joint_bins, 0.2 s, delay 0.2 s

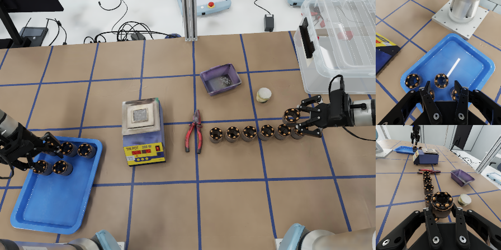R joints 52 -80 126 -112 -41 -131, 497 -337 111, 26 76 -60, 97 -22 14, 51. L joints -52 -99 -116 -77 90 180, 381 502 91, -30 -23 -93, -61 79 0, 70. Camera 179 -8 793, 41 4 -91, -3 -100 -6

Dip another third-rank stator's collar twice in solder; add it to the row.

121 130 127 132 129 126 31 128 128 128 128 128 128 205
